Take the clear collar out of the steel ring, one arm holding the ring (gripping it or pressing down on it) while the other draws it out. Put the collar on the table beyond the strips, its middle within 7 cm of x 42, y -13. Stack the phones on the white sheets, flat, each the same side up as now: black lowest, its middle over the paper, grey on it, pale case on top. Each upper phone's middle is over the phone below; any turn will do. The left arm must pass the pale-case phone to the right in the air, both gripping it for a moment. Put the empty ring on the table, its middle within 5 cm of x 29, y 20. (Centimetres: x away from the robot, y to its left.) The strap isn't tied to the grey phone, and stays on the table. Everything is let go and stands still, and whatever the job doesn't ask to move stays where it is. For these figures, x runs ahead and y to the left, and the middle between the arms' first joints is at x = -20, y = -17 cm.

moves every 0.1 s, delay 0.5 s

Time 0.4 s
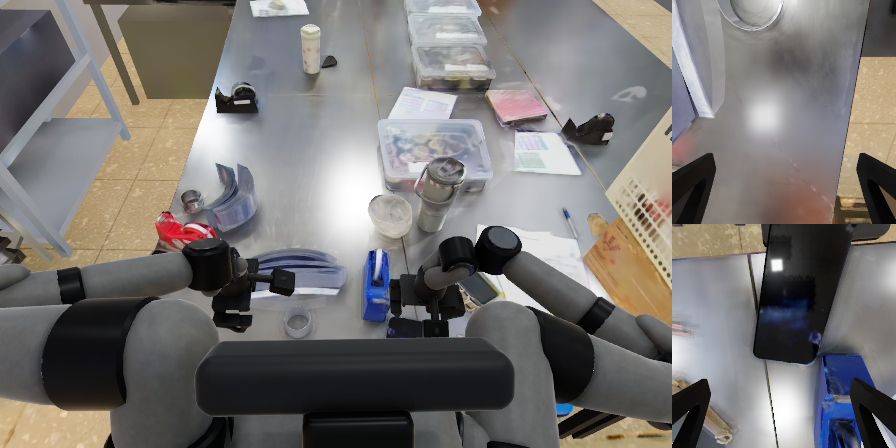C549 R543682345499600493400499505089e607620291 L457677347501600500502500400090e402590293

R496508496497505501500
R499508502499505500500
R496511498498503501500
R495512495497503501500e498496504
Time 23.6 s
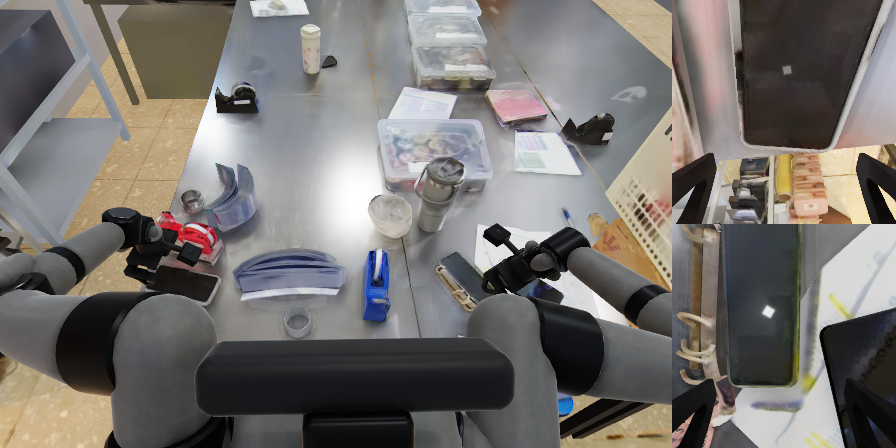C549 R598696379484595529584498554082e609606292 L395699386482598503486500401089e408604307

R490505497
R490506496
R491505497500500502500
R493503497
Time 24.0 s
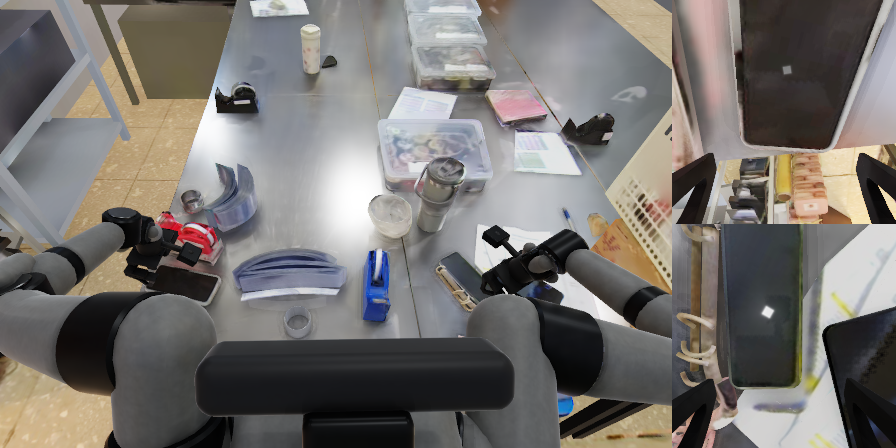C549 R597697378485594530585497553082e609607292 L395699386482598503486500401089e408604307

R494502497
R495501498
R494502498
R495502498
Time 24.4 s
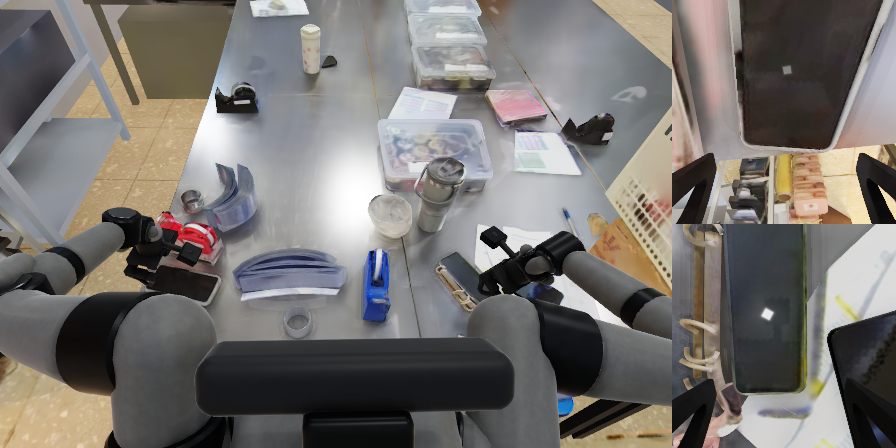C549 R596698378485594530586497551082e609607292 L395699386482598503486500401089e408604307

R496501498
R498500499
hold
hold
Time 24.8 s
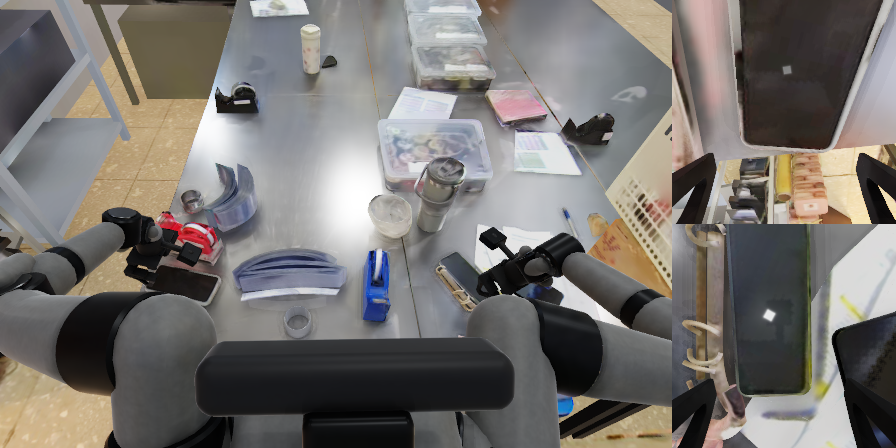C549 R595698378484594530586498551082e609608292 L395699386482598503486500401089e408604307

hold
R500506500 L501505499499502500500
R500512501500499500500 L503511498499504500500
R498516502499498500500 L505515497499505500500
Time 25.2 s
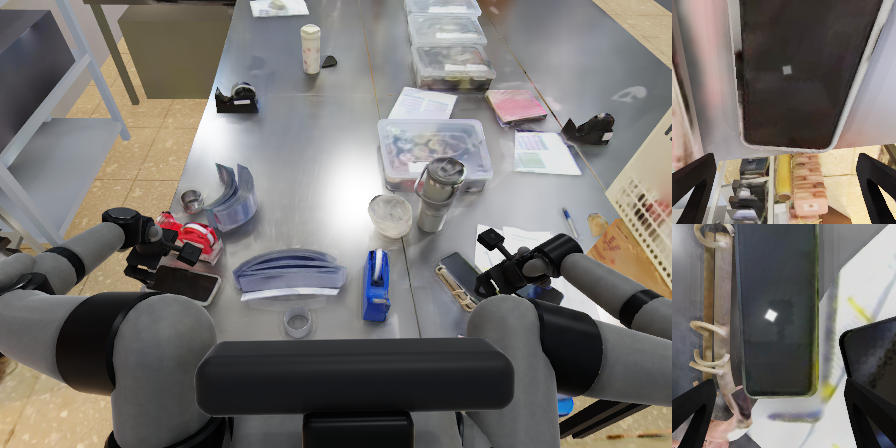C549 R594699378483594530586499552082e609608292 L395699386482598503486500401089e408604307

R500513500 L504511497499504499500
R499512500 L502510497499503500500
R502514500 L501511498500503500500
R502515499 L502511498
R500514498 L501512498
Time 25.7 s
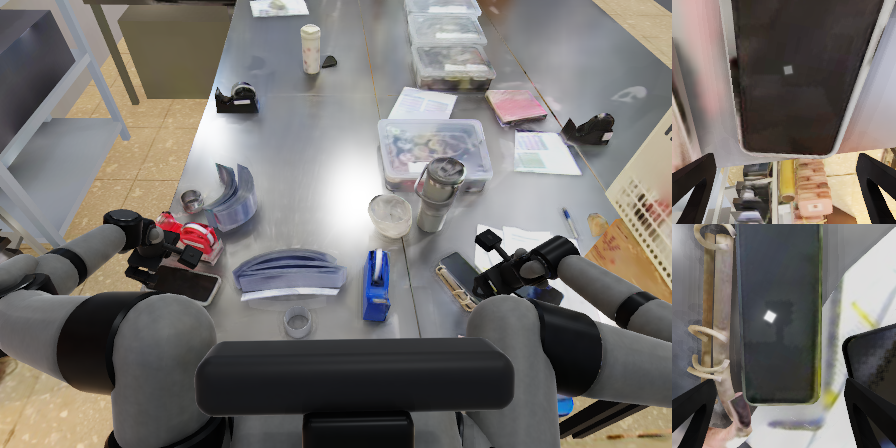C549 R593702378483594530585498553082e609611292 L396703386483598503481499402089e408605307

R500514499 L500511500
R500509499499499501460 L501507500500501500460
R500505498499499501460 L502503500500501500460
R501501500500500501460 L500500500500500500460
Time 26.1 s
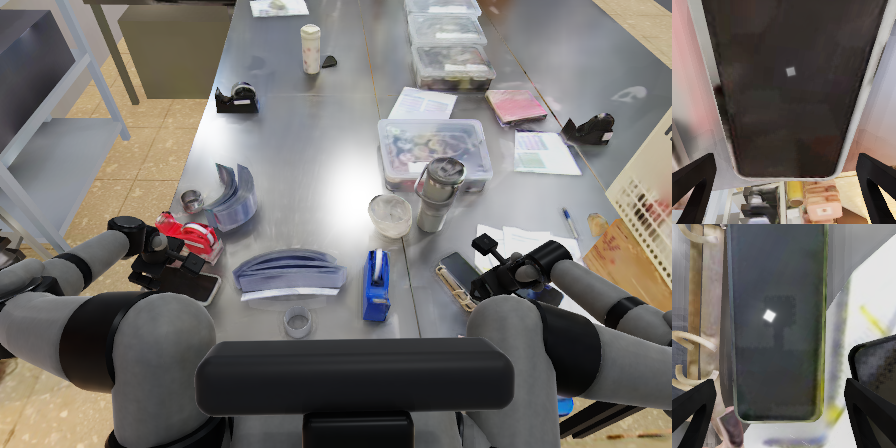C549 R593706379483594530585498553082e608614293 L397707385483599503477499403089e409607308

R502500500500500500460 L500500500500500500460
R502501500500500500460 L500500500500500500460
R502501499500500500460
R502495499 L500494500
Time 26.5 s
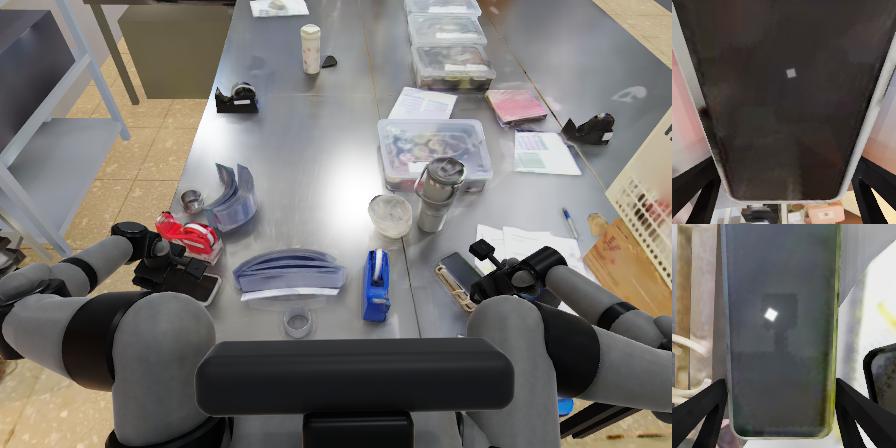C549 R593709379483594529584499554064e607617293 L397709385483599503477499403080e409609308

R501490500 L500488500
R502487500 L498484499
R499484502 L497479501
R499486503 L496484502
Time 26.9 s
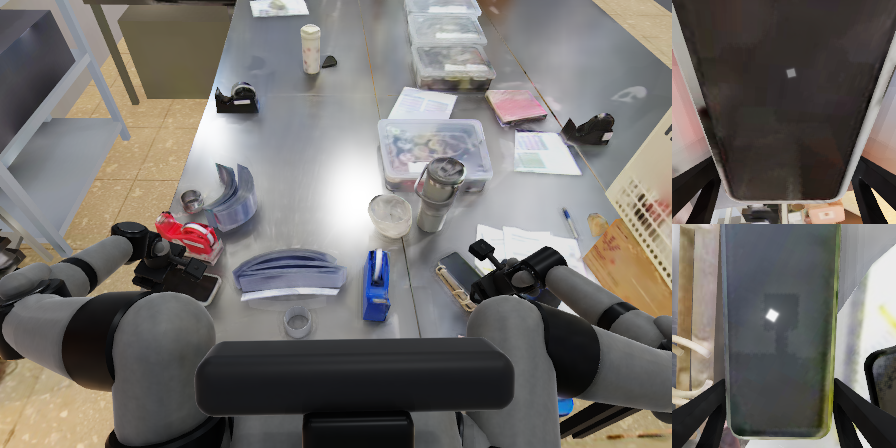C549 R593709379482594529584499554064e607617293 L397709385483599503477499403080e409609308

R500486504 L496484501
R499485503 L497484497
R499483504 L496480498
R500481504 L494479497
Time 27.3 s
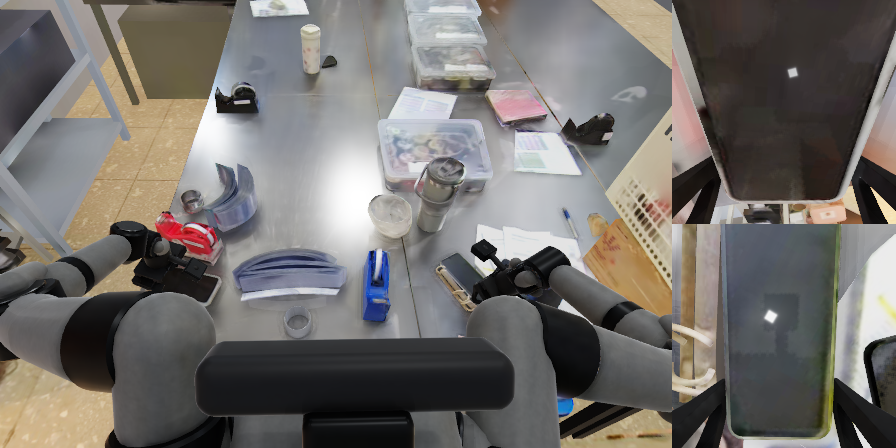C549 R593707377482594528584500554064e608614292 L398706384484599503475499403080e408607307

R500484504 L495483498
R500489505 L495489500
R500493505 L497494500
R500494504 L498496500
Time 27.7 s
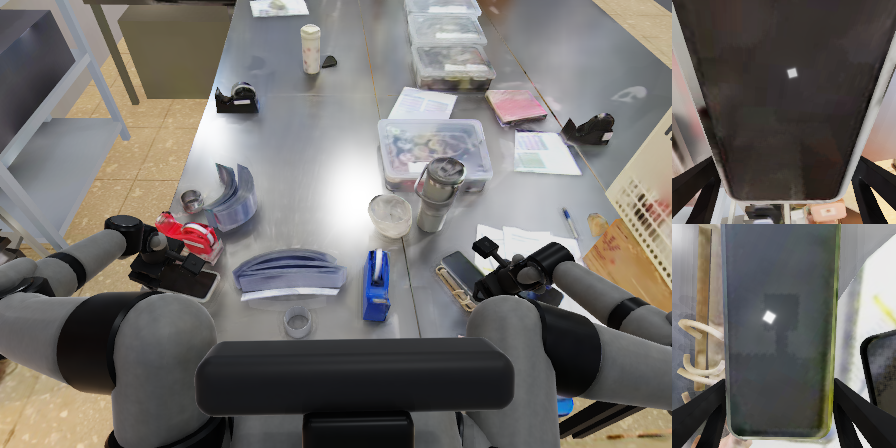C549 R593704377481594528584501554064e609612292 L398701383484599503475499403080e407603305

R500494505 L498496500
R500494505 L498496500
R500494504 L498496500
R500496503 L498496500
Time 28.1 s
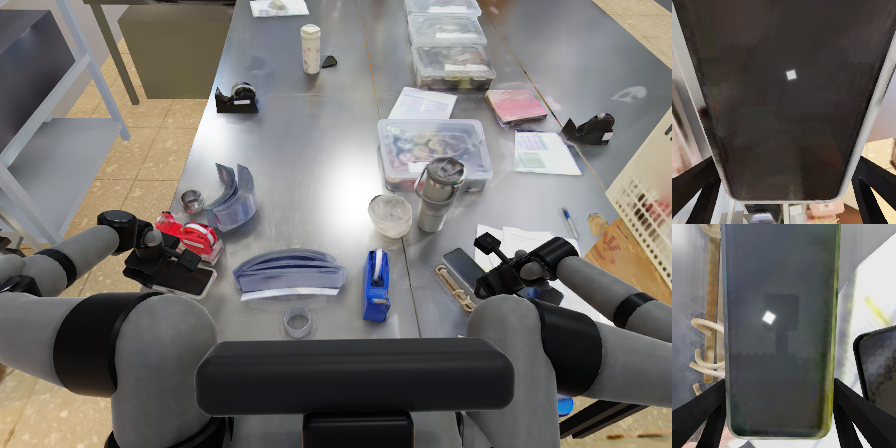C549 R593702377481594527584501554064e609610292 L397699383484599504475499403080e406601304

R500498501 L499498500
hold
hold
hold
hold
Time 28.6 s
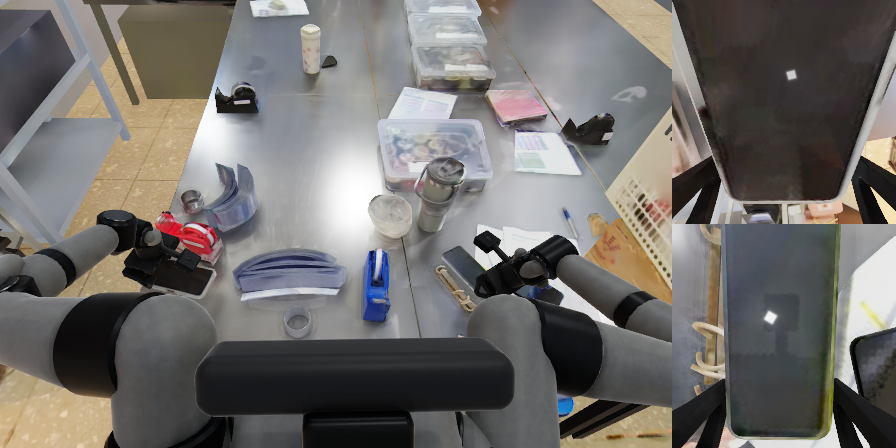C549 R593700378482594528584500554064e609609292 L396698383483599503476499403080e406601304

R506500500
R512500499
R516501498
R518503495
R518504494
R516504495499501501490
R516504495
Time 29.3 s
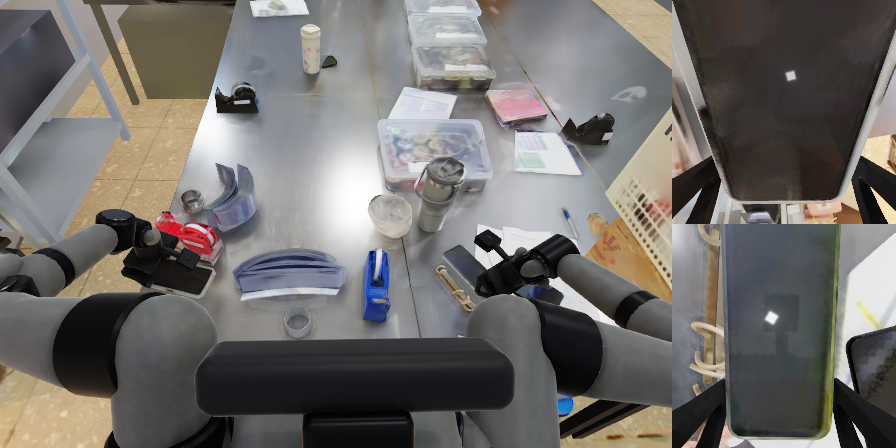C549 R594699378482594529584499555064e609609292 L396698383483599503477499403080e406601304

R516504495
R517504495
R517503495
R517503495
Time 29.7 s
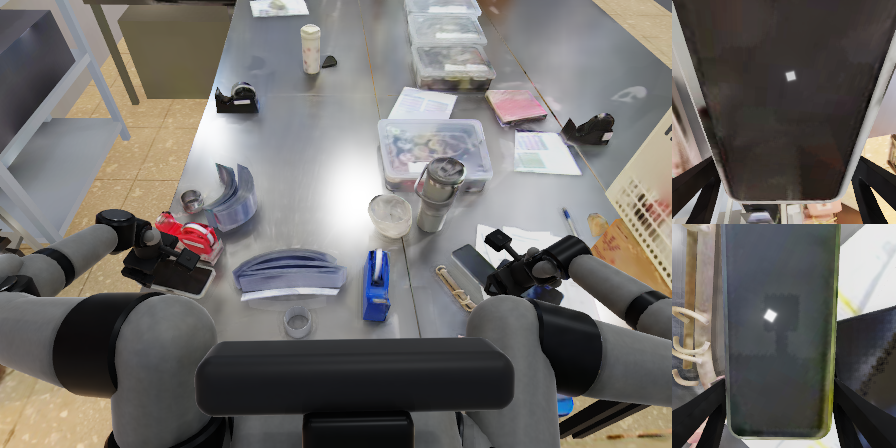C549 R601700377482594529584499554064e610607291 L396698383483599503477499403080e406601304

R517503495
R518504495
R516504495499501500490
R515503495
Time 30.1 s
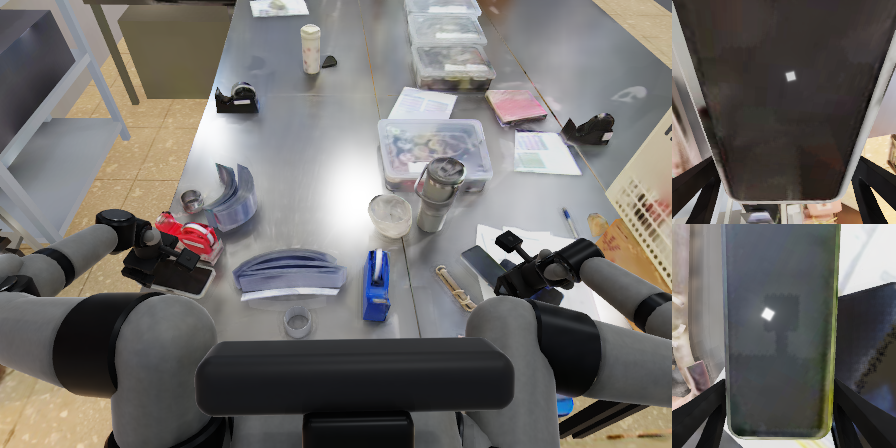C549 R606700377481594529584500554064e610606290 L396698383483599503477499403080e406601304

R515503494
R517503494
R518504494
R517504494
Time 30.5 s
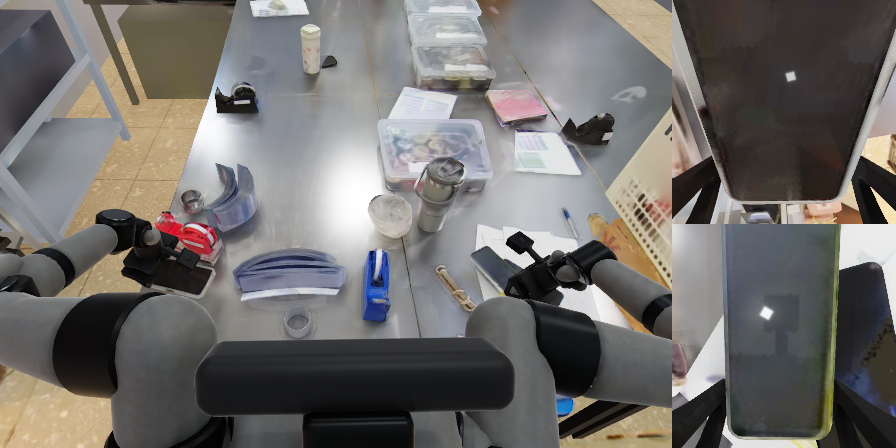C549 R612700376482594530585499553064e610605290 L396698383483599503477499403080e406601304

R517503494
R517503494
R515503495
R514507495
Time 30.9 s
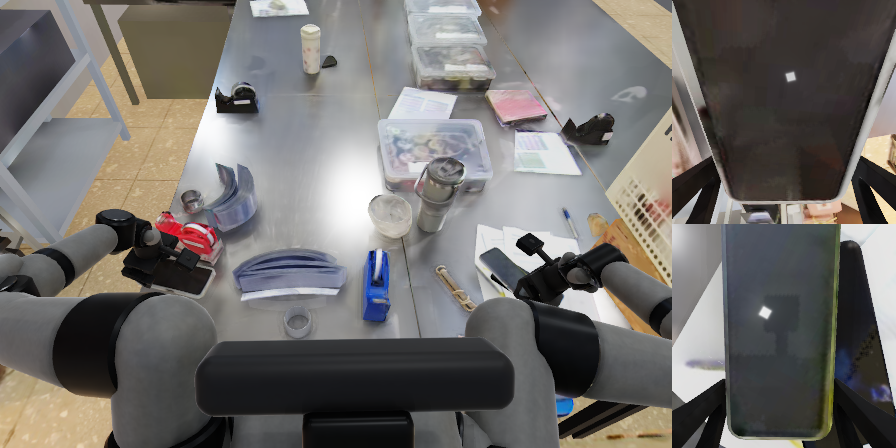C549 R617700375482594530585499553064e610605290 L396698383483599503477499403080e406601304

R513510495499501501490
R513512494
R509514494
R505516495
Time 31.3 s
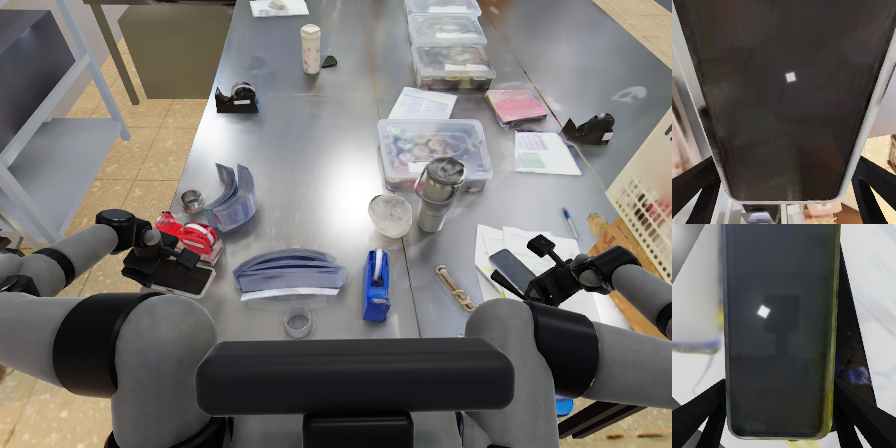C549 R624700374483594530585499553064e610605290 L396698383483599503477499403080e406601304

R501518496
R498514498
R498509497499500501519
R500504497499500501519
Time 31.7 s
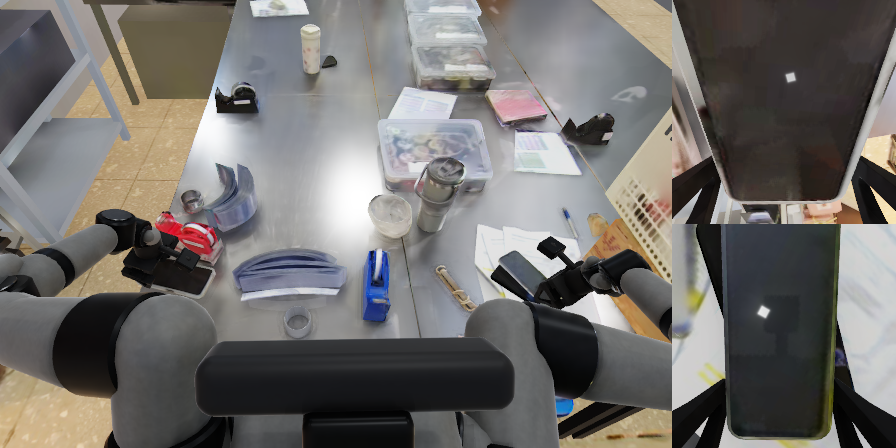C549 R629702374483594530585499552064e610608290 L396698383483599503477499403080e406601304

R501503497499500500517
R500505496
R500505496
R500504496
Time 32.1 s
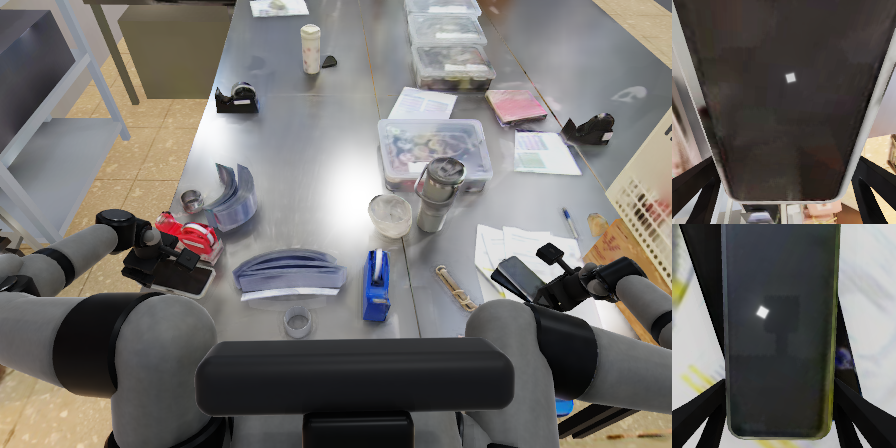C549 R629706374483594530586499552071e610611290 L396698383483599503477499403080e406601304

R500503496
R498497497499499501509
R497489499500499500509
R496485500500499500505
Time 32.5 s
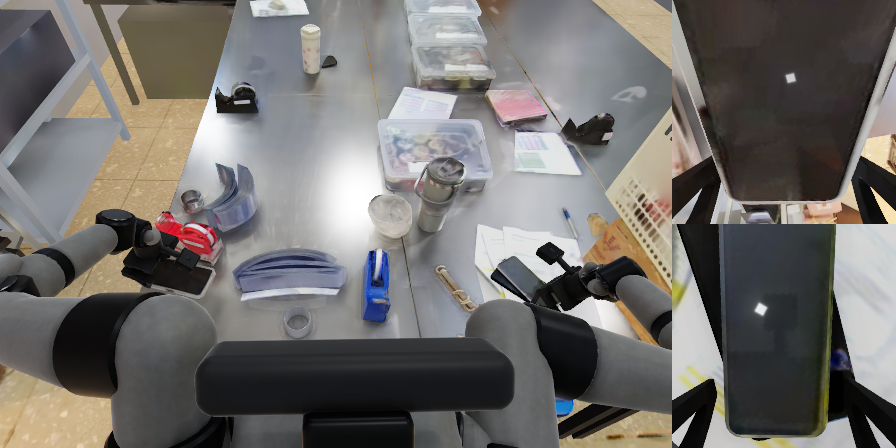C549 R629706374483594530585499552081e609611290 L396698383483599503477499403080e406601304

R495485501
R496485501500499499500
R497489500
R494491501501498499500
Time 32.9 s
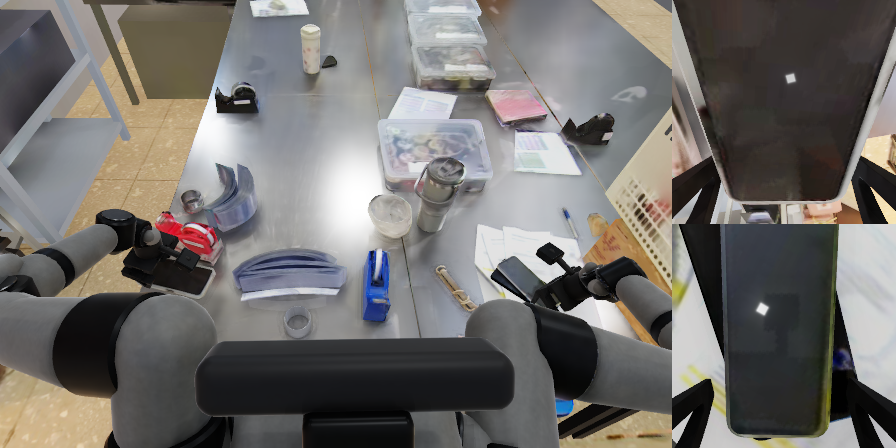C549 R629705373482594529585500552089e610610290 L396698383483599503477499403080e406601304

R490493501501497499500
R486492502501496499500
R486491504501496499500
R487490504501496499500
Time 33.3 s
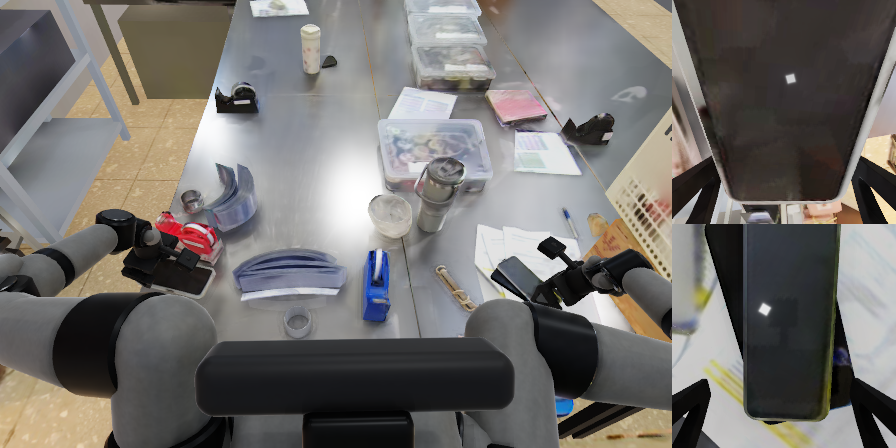C549 R627699374482594529584500554089e610605290 L396698383483599503477499403080e406601304

R487491502501496499500
R486492501501496499500
R487492502501497499500
R487491503502497499500 L503498500
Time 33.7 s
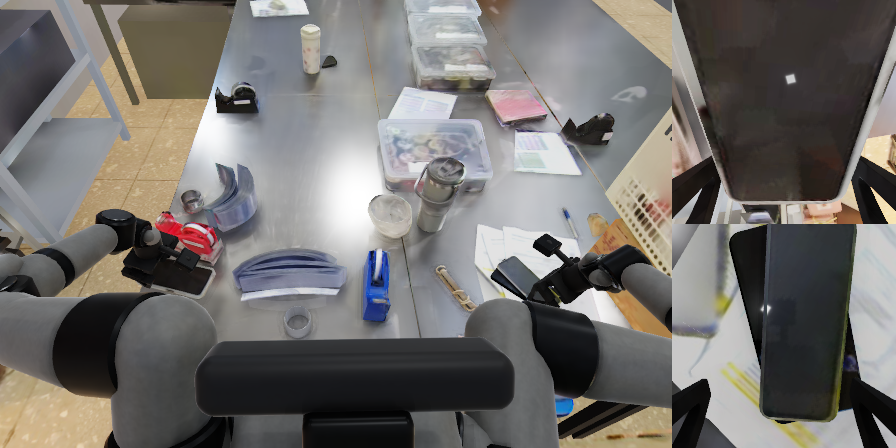C549 R623697374481594528582499557089e610602289 L396698383483599503477499403080e406601304

R487491502502496499500 L507496500500500499490
R487492501501496499500 L509494501500499498490
R486491503501496500500 L506494500
R486491503501496499500 L505494500500499499490
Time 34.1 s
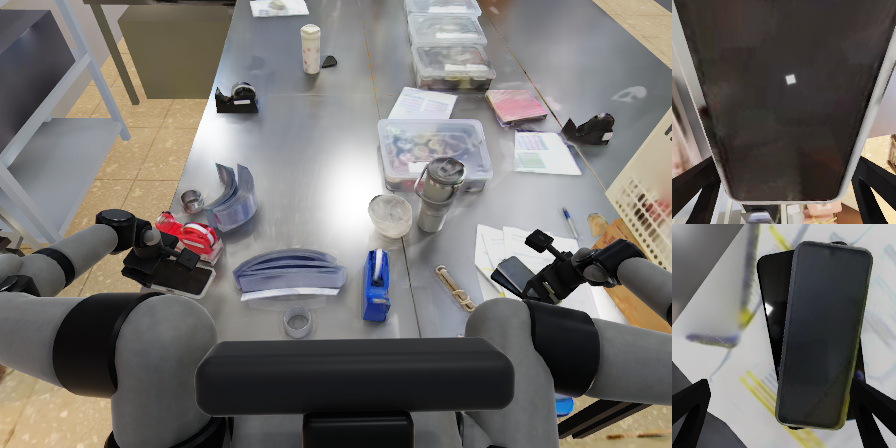C549 R617693375480594529578498562089e610598289 L396698383483599503477499403080e406601304

R487491502501496499500 L506493500
R486492501501497499500 L506494499500499499490
R488493501501497499500 L505494500501499498490
R488492501501497499500 L507495500
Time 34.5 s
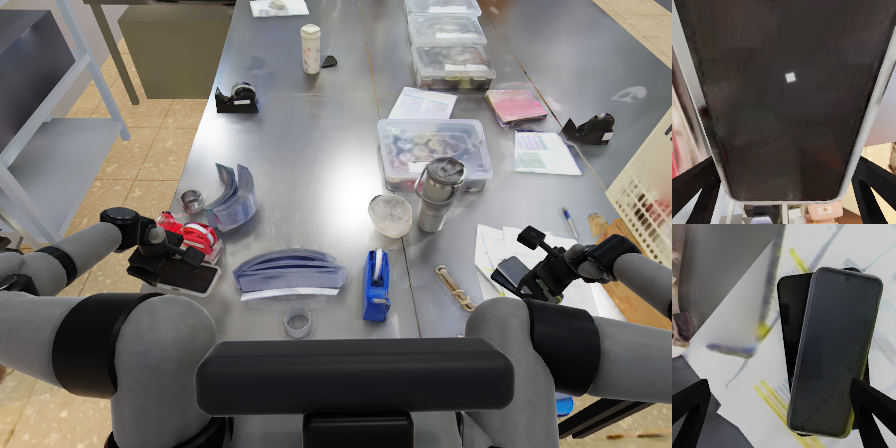C549 R612690376479593529575497566089e610596289 L401696383486599503477500403080e406600304

R488492501500497499500 L508496500500499498490
R487492501501496499500 L512495501500499497490
R486492501501496499500 L512496500
R486492501501496499500 L512495501501499498490
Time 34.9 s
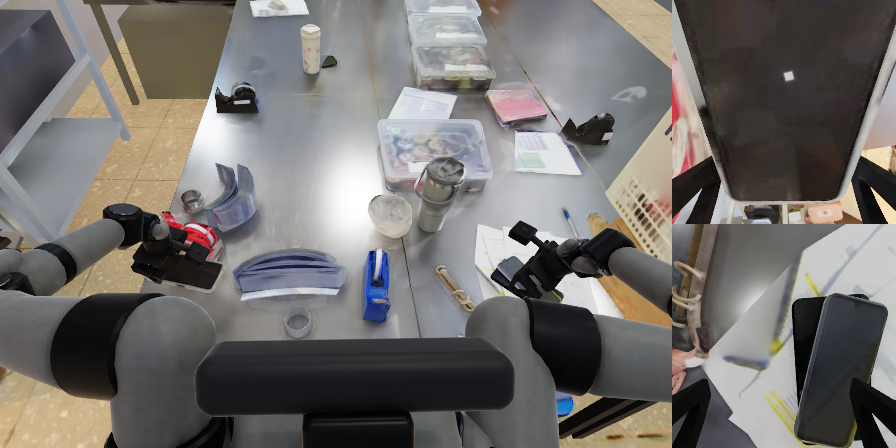C549 R607687376478593529572496570089e610593288 L404694384488599504478501403080e406598303

R487491502501496499500 L512495501
R488492501501496499500 L511496501500499498490
R488492501501496499500 L510495501500499497490
R487492501501496499500 L511496500500499497490
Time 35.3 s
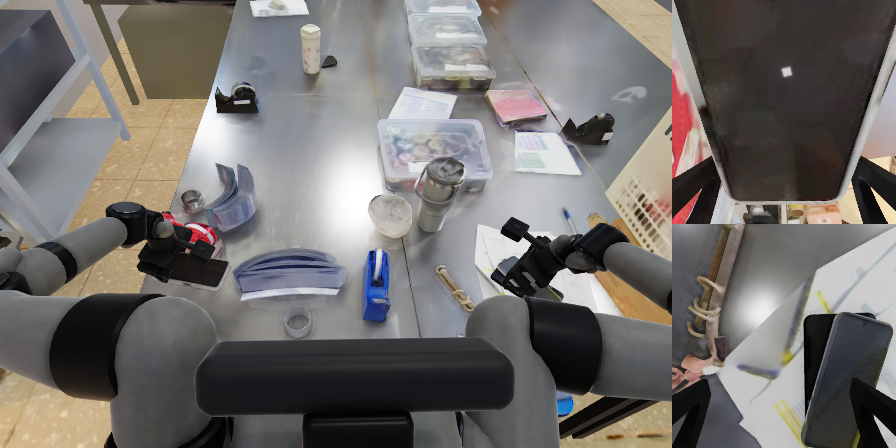C549 R602684377476593528569495572089e610592288 L408692384491599503479501402080e406598303

R487492501500497499500 L513496502
R487492500500497499500 L511496502501499498490
R486491501501496499500 L512497501
R485491502501495499500 L515497501501499497490
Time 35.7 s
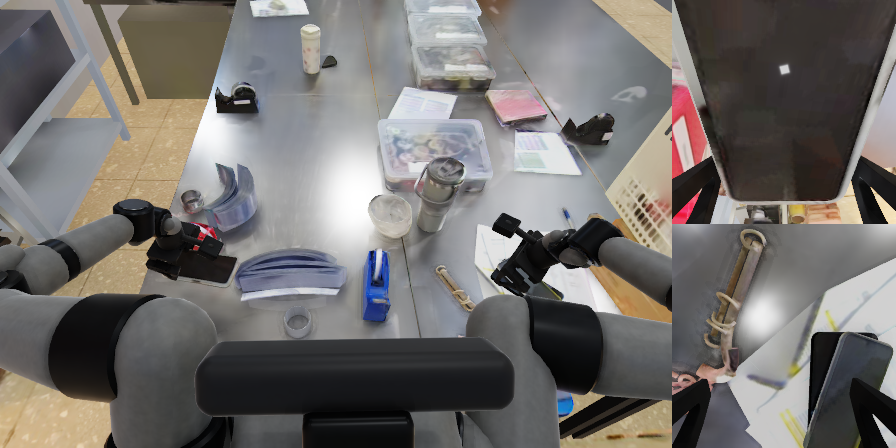C549 R597681378475593529564494576089e610590288 L414691384495600504480503402080e406597303

R487491502501496499500 L514496502501499497490
R486492501501496500500 L514497501500499497490
R485491501501496500500 L513497502
R486491502501496500500 L515497502501500498490
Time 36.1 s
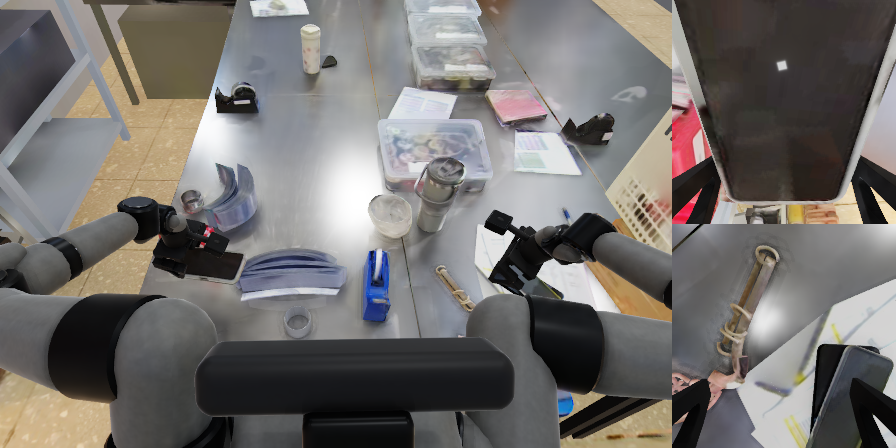C549 R592678378475593528561493579089e610589288 L418689385497600504481504402080e406596303

R486490502501496499500 L516497502501500497490
R486490502501496499500 L515497502501500497490
R484490502501495500500 L515498502501499497490
R485490502501495500500 L516497502501499497490
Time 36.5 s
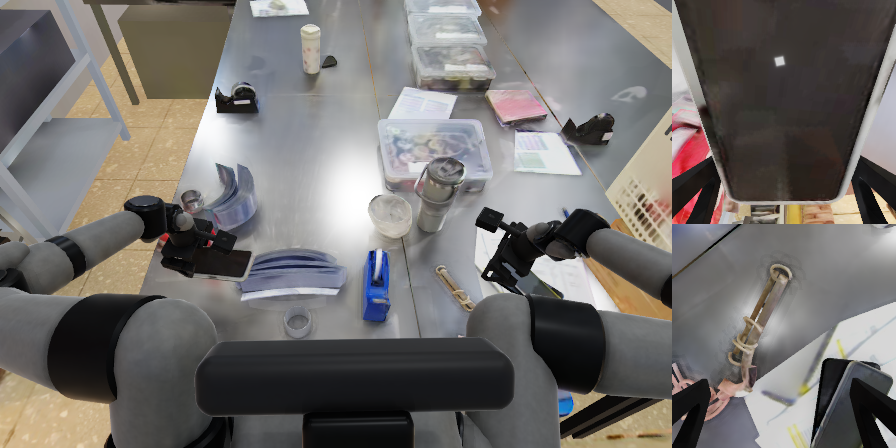C549 R587676378473592528557492582089e610588288 L424688385500600505483505402080e406596303

R484490502501496500500 L516497503501500497490
R484491502501496500500 L516497503501500497490
R484491502501496500500 L515497503501500497490
R484491502501496500500 L516497503502500497490
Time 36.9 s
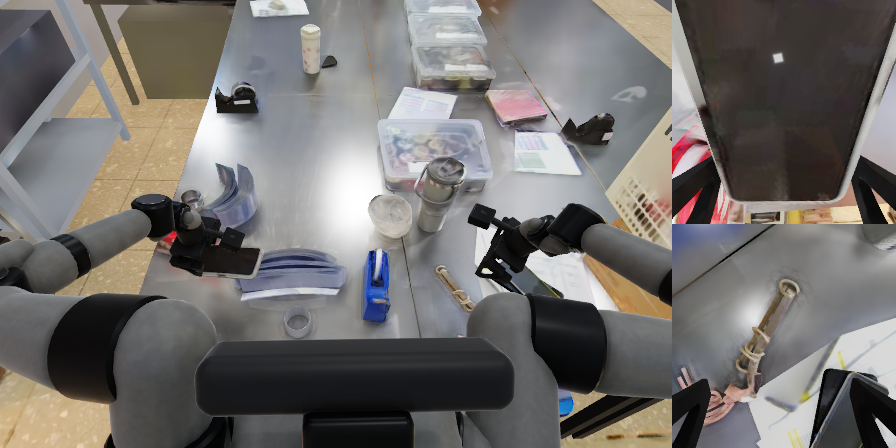C549 R583673378473593527553491584089e610588288 L428687385503600505484505401080e406596304

R484490502501495500500 L515496504502499497490
R484490502501495500500 L516496503501499497490
R484490502501496500500 L516496503
R484491502501496500500 L516496504502500497490
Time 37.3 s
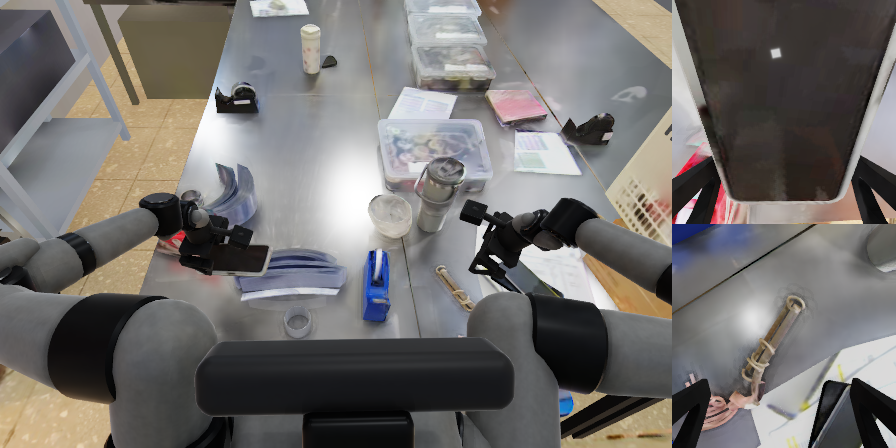C549 R578670379472592527549490587089e609588288 L434686385507600505485506401080e407596305

R484491502501495500500 L517497503502500497490
R484490502501495500500 L515497503501500497490
R484490502501496500500 L516497503501500497490
R484491502502496500500 L516497503501500497490
